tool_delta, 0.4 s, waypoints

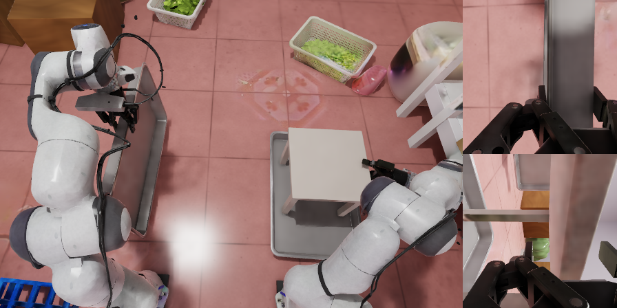R 520 998 455, -92 4 39, -4 -100 1, 75. L -339 845 511, 6 94 -32, -99 9 5, 51. Camera 1259, 2 89 45, 100 -3 0

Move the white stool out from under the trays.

R495500498495498500501 L500499500500500500459
